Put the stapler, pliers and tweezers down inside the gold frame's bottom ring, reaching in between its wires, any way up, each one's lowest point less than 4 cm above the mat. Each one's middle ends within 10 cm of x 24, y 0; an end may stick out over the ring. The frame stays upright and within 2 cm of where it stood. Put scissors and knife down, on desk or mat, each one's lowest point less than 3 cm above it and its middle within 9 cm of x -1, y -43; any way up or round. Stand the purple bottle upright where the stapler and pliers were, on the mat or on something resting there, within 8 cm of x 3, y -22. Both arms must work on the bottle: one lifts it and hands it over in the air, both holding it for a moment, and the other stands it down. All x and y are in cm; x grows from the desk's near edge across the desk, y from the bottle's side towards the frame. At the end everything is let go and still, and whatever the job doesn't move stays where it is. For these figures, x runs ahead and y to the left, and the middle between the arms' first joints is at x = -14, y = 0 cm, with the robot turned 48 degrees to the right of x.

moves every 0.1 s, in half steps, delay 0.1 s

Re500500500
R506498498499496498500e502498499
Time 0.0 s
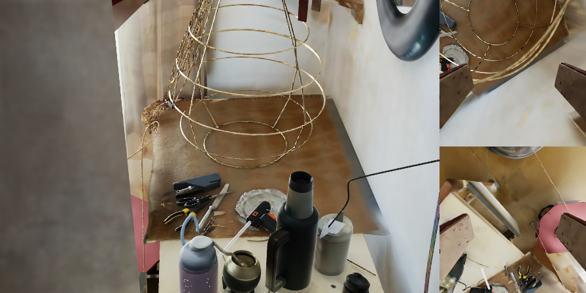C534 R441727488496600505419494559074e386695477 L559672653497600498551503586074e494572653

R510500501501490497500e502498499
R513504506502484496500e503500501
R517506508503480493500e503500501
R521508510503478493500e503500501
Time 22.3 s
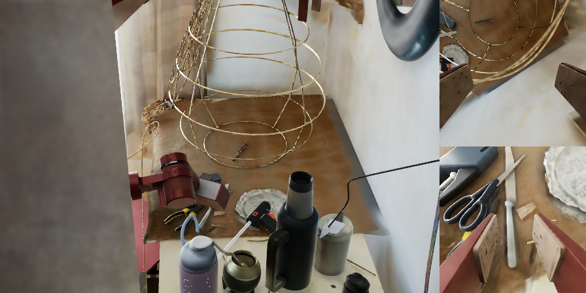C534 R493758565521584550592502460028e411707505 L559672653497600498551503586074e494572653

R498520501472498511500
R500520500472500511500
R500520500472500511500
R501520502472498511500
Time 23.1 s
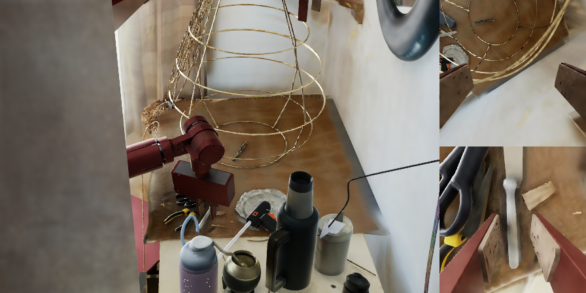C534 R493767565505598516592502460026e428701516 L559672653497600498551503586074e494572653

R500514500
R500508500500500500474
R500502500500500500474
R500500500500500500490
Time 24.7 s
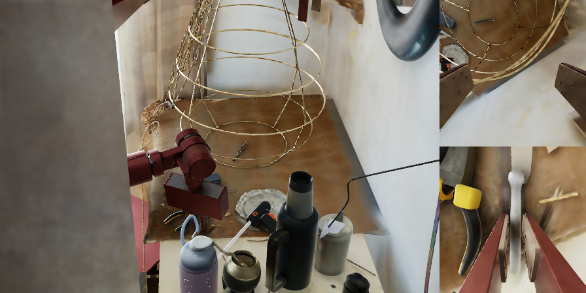C534 R489769555505598516592501460010e422702508 L559672653497600498551503586074e494572653

R492500477
R492500477
R491500479
R494500483
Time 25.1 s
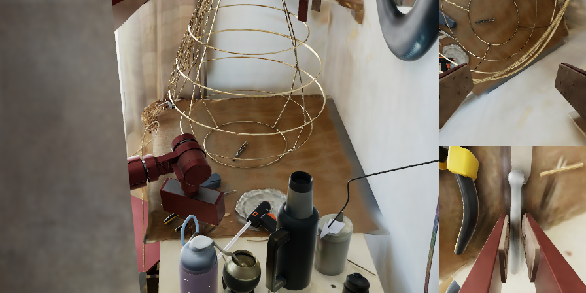C534 R487769551505599516592502460010e420702504 L559672653497600498551503586074e494572653

R495500484
R496488491
R499476498
R502470499
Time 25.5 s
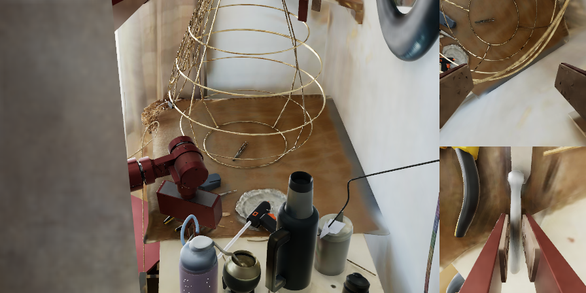C534 R485767548505599516592502460010e419701502 L559672653497600498551503586074e494572653

R502472499
R500474500
R500486500
hold
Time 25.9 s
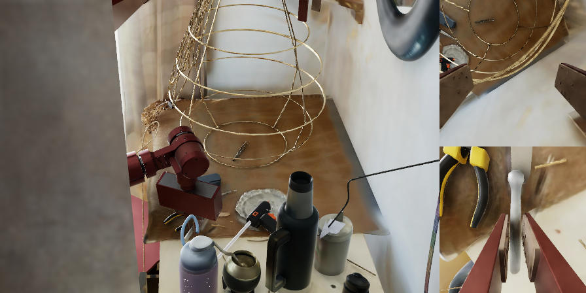C534 R485762548505599516592502460010e419700501 L559672653497600498551503586074e494572653

hold
hold
R493502481500514500491e481506489
R468508440502544499491e440516465
R446512409500562500491e409520451
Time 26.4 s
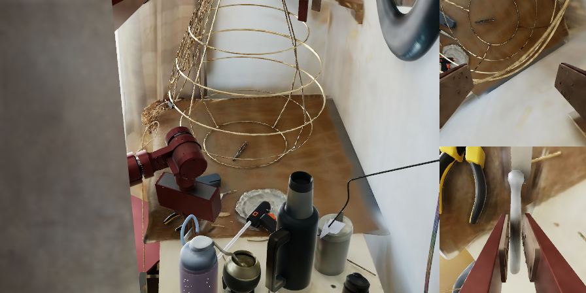C534 R485762547506599516590502456010e419700500 L559672653497600498551503586074e494572653

R451510420498548501491e424514463
R477504465500520500491e466506484
R496500493
hold
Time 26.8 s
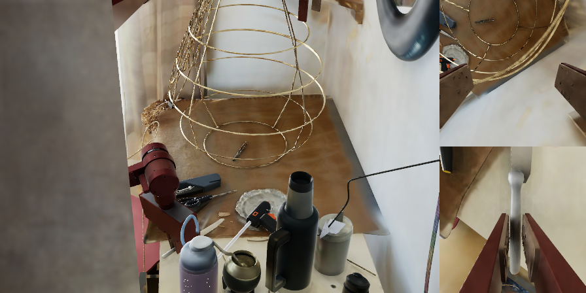C534 R476763532510599513571502430010e404703493 L559672653497600498551503586074e494572653

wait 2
R500510500
R500520500
R500522500
R500518500
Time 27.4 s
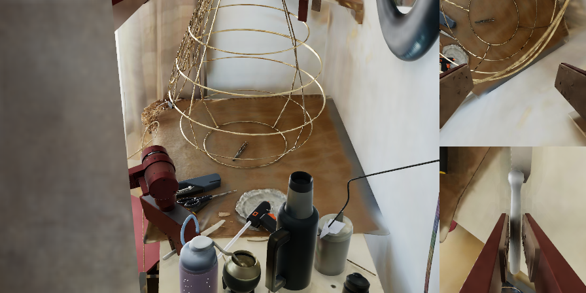C534 R477765532511598514571502429010e404704493 L559672653497600498551503586074e494572653

R500516500
R500514500
R500508500498500501516
R500502500498500501516
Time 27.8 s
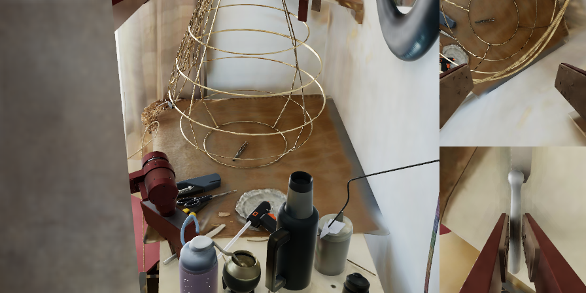C534 R477768532511598514570502429010e403704494 L559672653497600498551503586074e494572653

R501500502500498500505
hold
hold
hold
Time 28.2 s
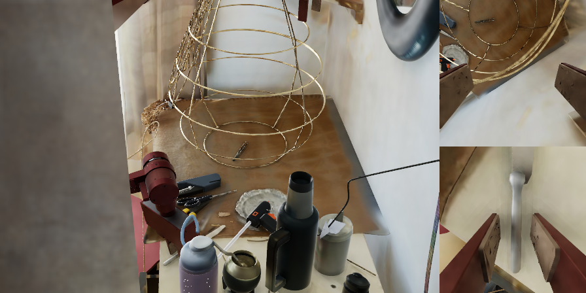C534 R477769533511599513571502429026e403705495 L559672653497600498551503586074e494572653

R500488500
R500476500
R500472500500500500514
R500472500499500498514
R500474500
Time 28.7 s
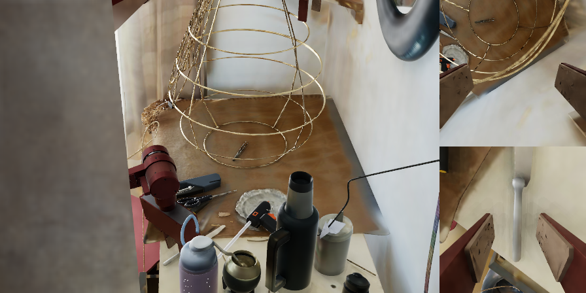C534 R477765533511599513571502430038e404703494 L559672653497600498551503586074e494572653

R502486499
hold
hold
hold
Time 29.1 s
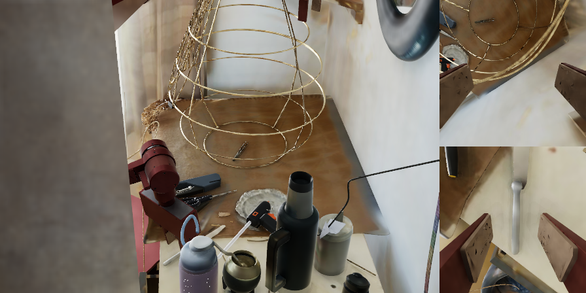C534 R477762533511599513571501430039e406703493 L559672653497600498551503586074e494572653

R506500513503502501500e508500505
R523500547506508501500e531498518
R544498586511514502500e557496537
R555494619512518504500e577490553
R558490639509520503500e590482566
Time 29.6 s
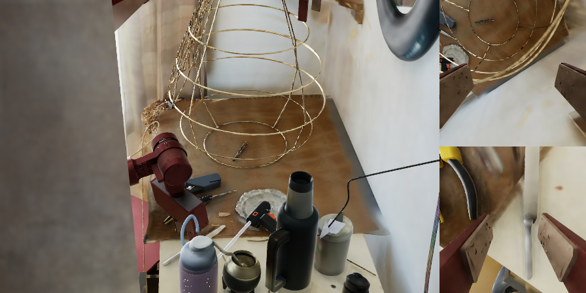C534 R482762542511598516566505425039e411702497 L559672653497600498551503586074e494572653

R557486644507518503500e591472572
R549482635504516502500e585466573
R539482615501514502500e572464568
R529484589500512500500e552470555
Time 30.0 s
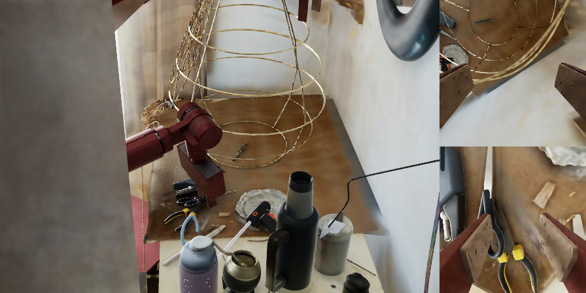C534 R493759572510597520553512416039e430697512 L559672653497600498551503586074e494572653

R517488553499506498500e531480533
R507494522e510492512
hold
hold
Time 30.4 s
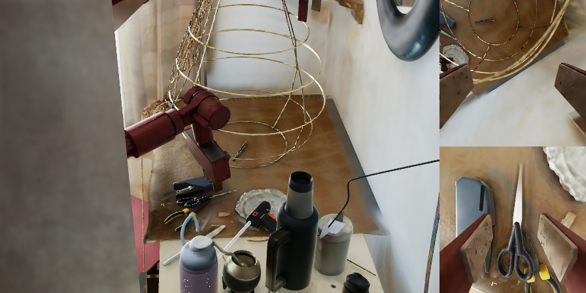C534 R497757584512597519548511413039e438692520 L559672653497600498551503586074e494572653

hold
hold
R499514498494504499486
R498526497492508498486
R497526499489508498500
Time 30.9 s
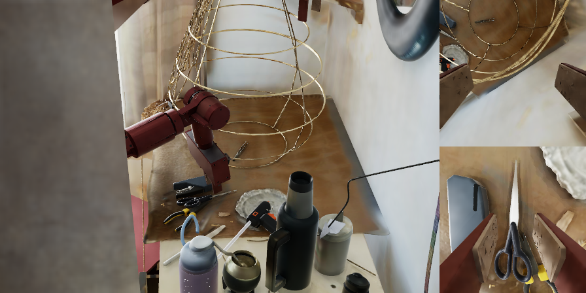C534 R497759583513598516546508412028e438693520 L559672653497600498551503586074e494572653

R498526501489508498500
R498524501492506498500
R498520501
R498520501
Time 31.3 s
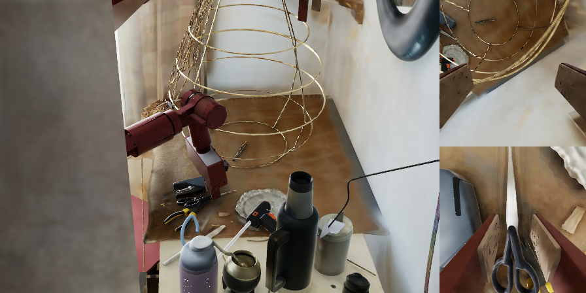C534 R497764583515599509541502409026e438694524 L559672653497600498551503586074e494572653

R500518500
R500516500
R500514500
R500506500500500500474
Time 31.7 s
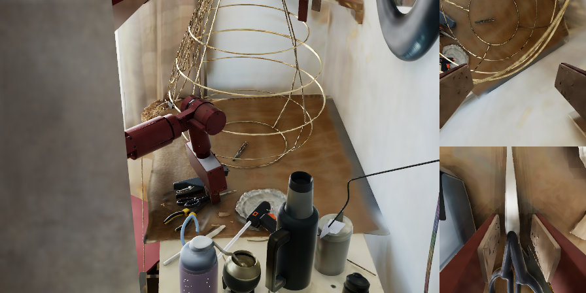C534 R497768583515599509541502409026e437695525 L559672653497600498551503586074e494572653

R500502500500500500474
R499500503500500500489
R501500502500500500489
R500500500500500500489
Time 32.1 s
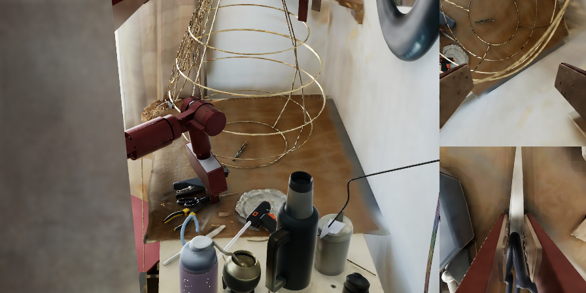C534 R497769583515599508541501409012e437696525 L559672653497600498551503586074e494572653

R500488500
R500476500
R500472500
R500472500
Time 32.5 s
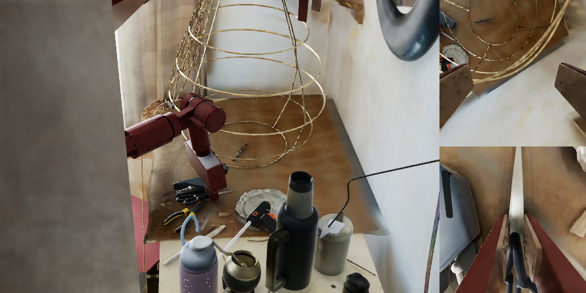C534 R496766584515599508542501409012e437695524 L559672653497600498551503586074e494572653

R500476500
R500486500
hold
hold
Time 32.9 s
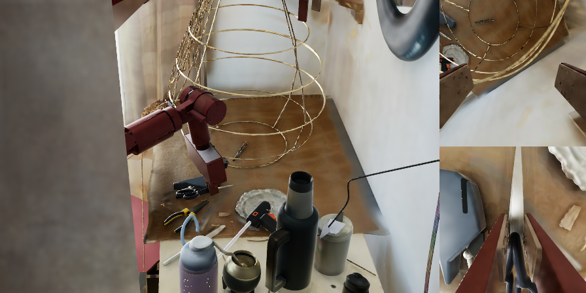C534 R496762584515599508542501409011e438694524 L559672653497600498551503586074e494572653

hold
R501500497e500502500
R502498492501496502490e493506497
R501498483503492501490e487512491
R499498472504490502490e480518487
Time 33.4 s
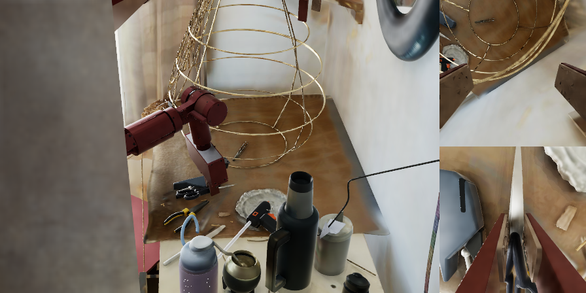C534 R497762582514599509544502410011e437694523 L559672653497600498551503586074e494572653

R498496461504486502490e474524486
R499496451506484501490e469528482
R497500440506484501490e464528481
R496502427503484501490e460530478
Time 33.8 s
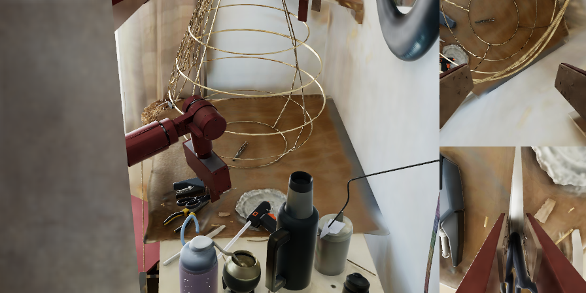C534 R497761575512598514553505415011e433699520 L559672653497600498551503586074e494572653

R492504414502484499490e457530478
R489506405502484499490e455528474
R483508399499484498490e453526475
R479508397496484498490e454524477
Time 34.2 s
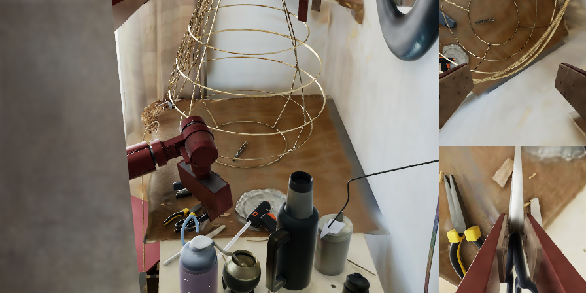C534 R495761555511598517566506425011e423705515 L559672653497600498551503586074e494572653

R473508399497486499490e455520479
R471508407497488499490e460516478
R472506416494488499490e465514482
R472506427494492499490e470512486
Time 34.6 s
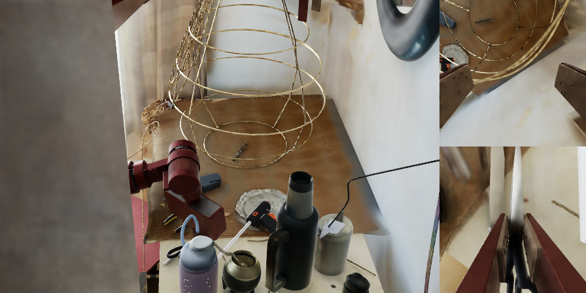C534 R490762534510598516574503433011e414709510 L559672653497600498551503586074e494572653

R478504448497494499490e477508491
R487502468e488504493
R495502489e496500498
hold
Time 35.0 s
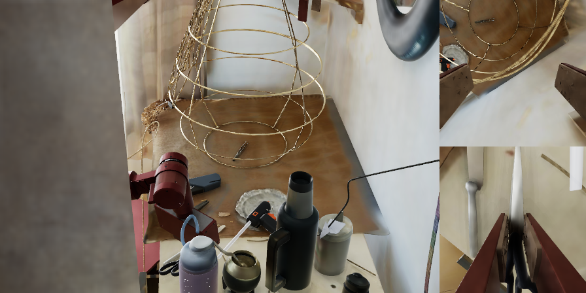C534 R486763525510598514577501436011e410711508 L559672653497600498551503586074e494572653

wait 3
R499510498
R500520500
R500522500
R500518500
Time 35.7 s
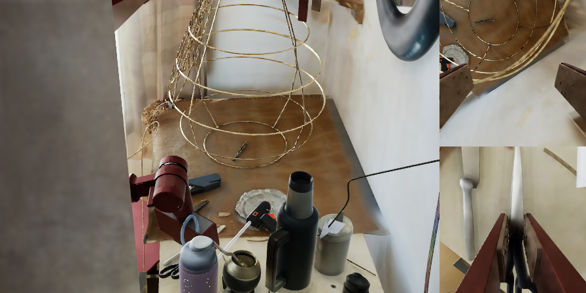C534 R486765525510598514577501436011e409711509 L559672653497600498551503586074e494572653

R500516500
R500514500
R498508501498500501516
R498502501498500501516
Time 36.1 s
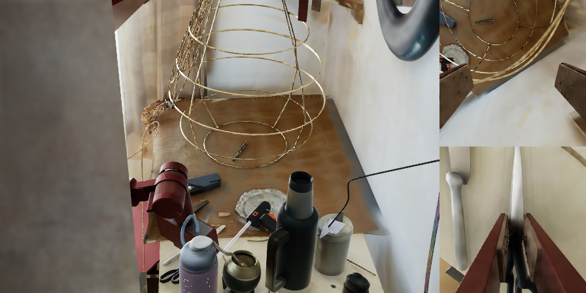C534 R486768524511598514576501436011e408712509 L559672653497600498551503586074e494572653

R500500500500500500505
hold
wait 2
R500488500
R500476500
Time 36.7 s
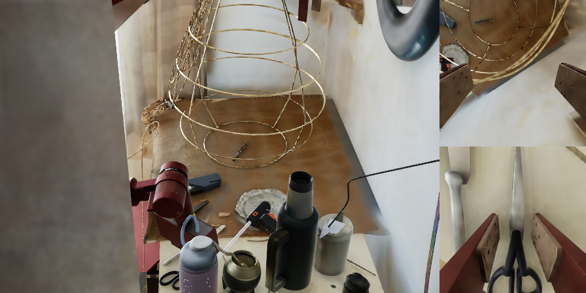C534 R486769525510599514577501436027e409712509 L559672653497600498551503586074e494572653

R502472499500500500538
R500474500500500500538
R500474500500500500512
R500486500
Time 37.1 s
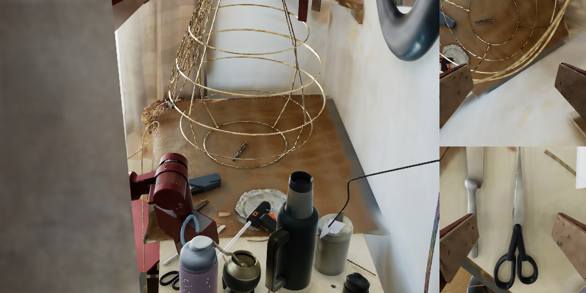C534 R486763525510599514577502436065e410711509 L559672653497600498551503586074e494572653

hold
hold
hold
R500500504e500500500
R504500521503502501500e505498504
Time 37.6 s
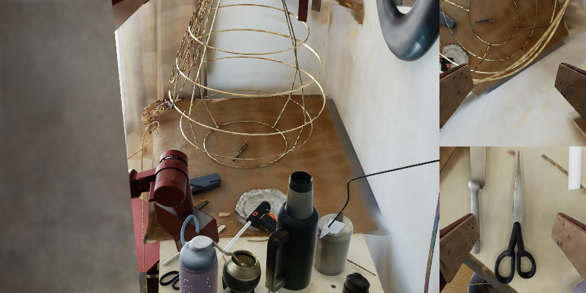C534 R486762525510599514577502436065e411711508 L559672653497600498551503586074e494572653

R510498541504506502500e514498510
R511496562505510504500e520496516
R512496578507512503500e522496519
R510494586507512503500e526494521
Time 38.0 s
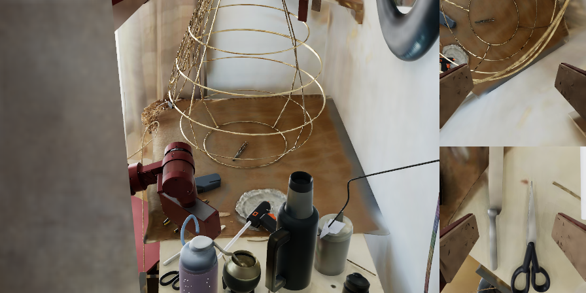C534 R487761533509598516573505432065e413710510 L559672653497600498551503586074e494572653

R508492597506514506500e531492525
R505492604506516506500e535488528
R502490606504516507500e536488529
R497490602503516508500e537484531
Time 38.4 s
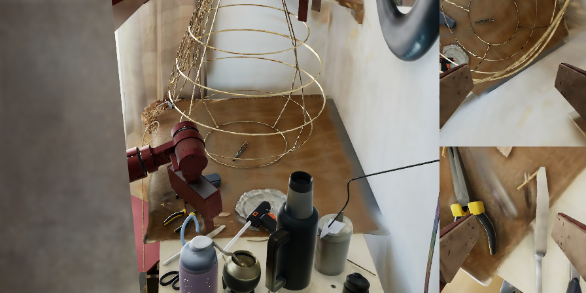C534 R489760556506598520562511423065e420708516 L559672653497600498551503586074e494572653

R490492599503516508500e533484529
R487492591502516506500e532484527
R486492585499516506500e530484528
R483494573496516505500e529484527
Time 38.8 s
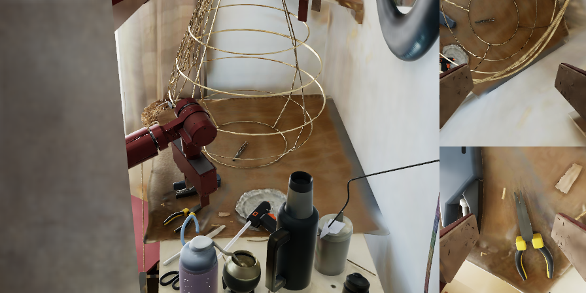C534 R486758577503598520550516415065e427705522 L559672653497600498551503586074e494572653

R483494563498514504500e525484524
R486496552498512504500e520486520
R488498541497510502500e518486517
R490498528497506499500e512490511
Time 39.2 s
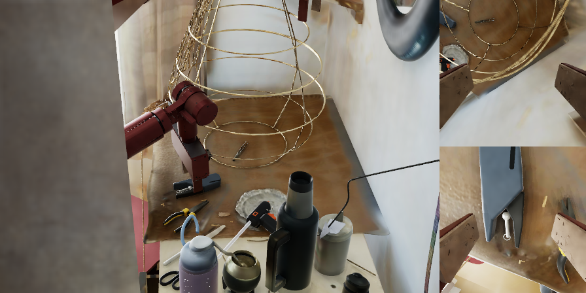C534 R483757589502598518540515410065e432702527 L559672653497600498551503586074e494572653

R495498515e506496506
R499498506e502498503
hold
hold
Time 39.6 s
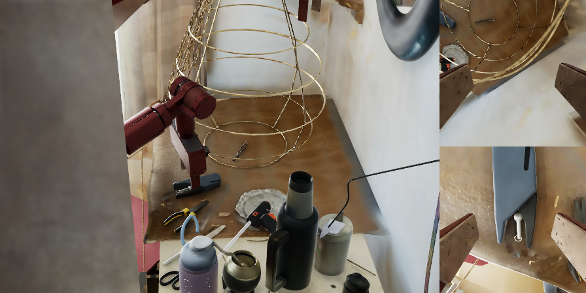C534 R482757592503599517538514409065e433701528 L559672653497600498551503586074e494572653

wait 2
R501512502494504494500
R499524503490508488500
R498518504495504492500
R498518501494504490500
R498524501490508488500
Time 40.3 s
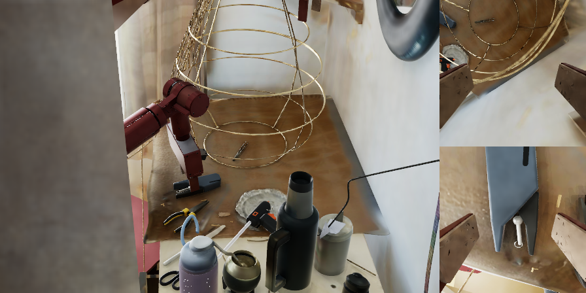C534 R481761593508599512536508407065e432702529 L559672653497600498551503586074e494572653

R498516504493504493500
R501514502
R500518500
R500518500
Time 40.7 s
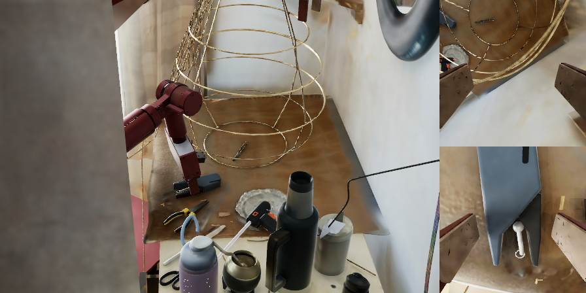C534 R482765593515599507533502405065e430704530 L559672653497600498551503586074e494572653

R500516500
R500514500
R500508500500500500460
R500502500500500500460
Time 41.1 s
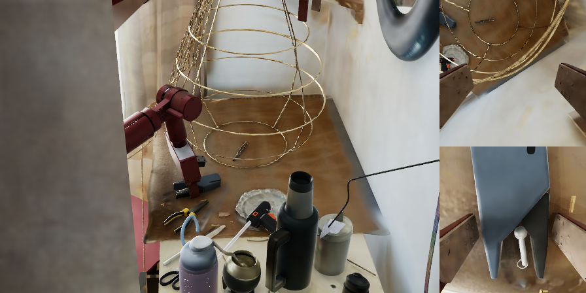C534 R482768593515599507533502405059e429705531 L559672653497600498551503586074e494572653

R499500498500500500460
R500500500500500500460
R500500500500500500460
R500488500
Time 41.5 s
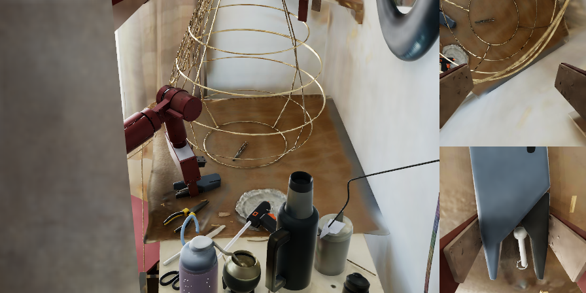C534 R482768593515599507533502405052e429705531 L559672653497600498551503586074e494572653

R500476500
R500472500
R500472500
R500474500
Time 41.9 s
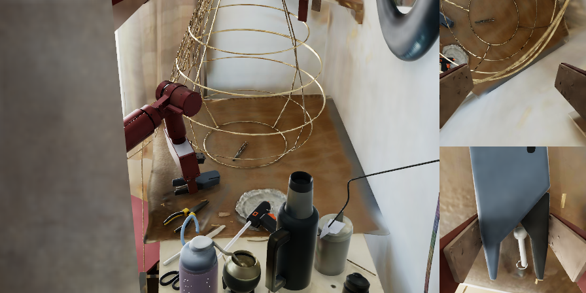C534 R481765593515599506533501406052e430704530 L559672653497600498551503586074e494572653

R500486500
hold
hold
hold
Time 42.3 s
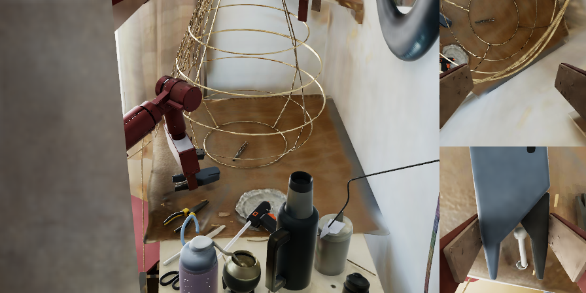C534 R481761593515599506533501405052e431703530 L559672653497600498551503586074e494572653

R502500499e499500498
R501500494499496503490e502498496
R503502486499492506490e505494492
R506502480500488507490e507492488
R510500475501484509490e510488486
R510498472502482511490e512484485
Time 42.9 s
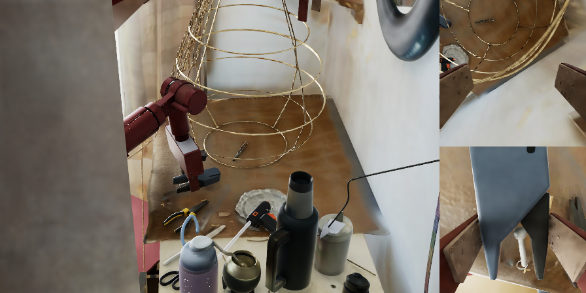C534 R482761590510599507540503408052e432701529 L559672653497600498551503586074e494572653

R512496471503480512490e514482484
R515492469506478513490e517478482
R519486466510476512490e516476478
R522480467515474512490e516474478
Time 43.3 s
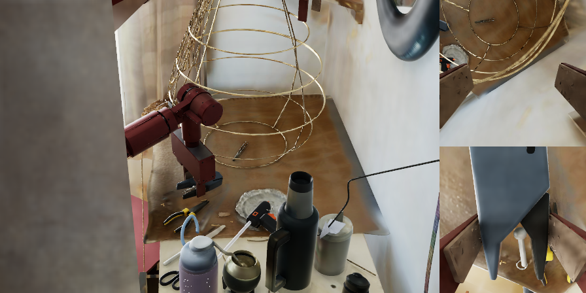C534 R485760583499599512555510417052e435697525 L559672653497600498551503586074e494572653

R523474469515474509490e516474478
R525468472519476507490e516472478
R529462474522476505490e516470478
R533454474524476501490e515468476
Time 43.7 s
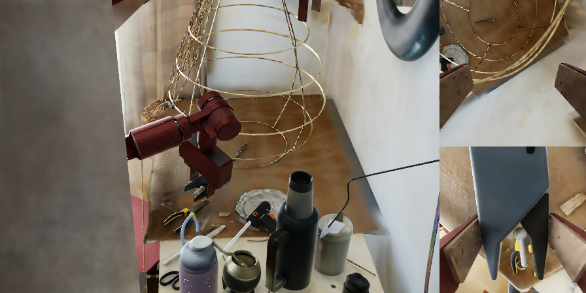C534 R490754577489596524569525432052e439692520 L559672653497600498551503586074e494572653

R534452476527476497490e514470477
R536444479529478493490e514468477
R536442482528480492490e513470480
R537442483526480488490e512470482
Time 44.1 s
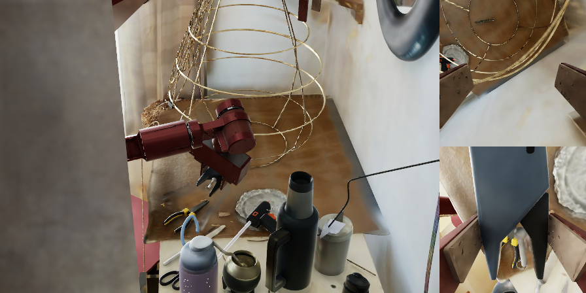C534 R498743572486590541581534453052e442685515 L559672653497600498551503586074e494572653

R537442483525484487490e510472482
R535442484524486485490e508474483
R531448485522488486490e507478486
R527452487520490487490e507480488
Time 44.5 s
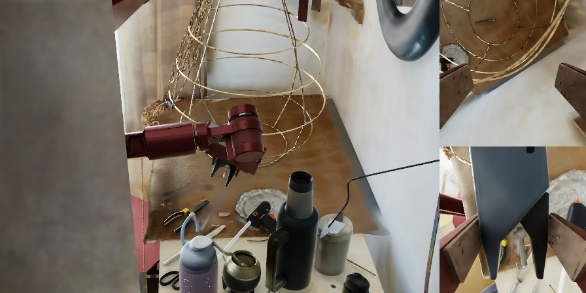C534 R505731569489582556590532470052e444679512 L559672653497600498551503586074e494572653

R522460490516492487490e503484491
R516472492511494491490e502490492
R508482495506498494490e502494496
R503492498e501498497
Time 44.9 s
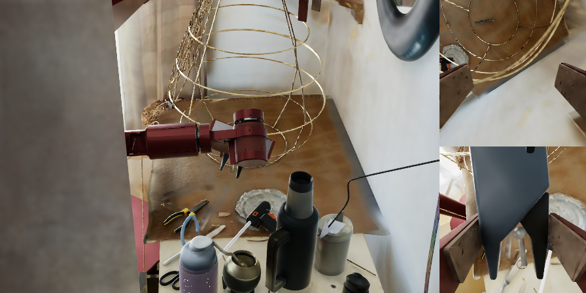C534 R509723567492577563594528478052e445676510 L559672653497600498551503586074e494572653

hold
hold
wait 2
R503504512496506493490
R507508522489510486490
